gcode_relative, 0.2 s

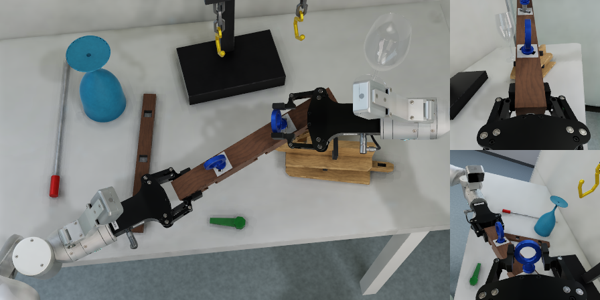R 539 -56 240, 17 96 -23, 94 -8 34, 35. L 501 91 111, 39 -92 9, -90 -40 -15, 34. Camera 93 53 1040, 45 -2 -89, -5 -100 0

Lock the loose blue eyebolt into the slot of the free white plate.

T1 G91 G1 X1.4 Y-1.0 Z-3.0 A0.0 B0.0 C0.0 S0.0
T2 G91 G1 X0.0 Y0.0 Z0.0 A0.0 B0.0 C0.0 S0.0
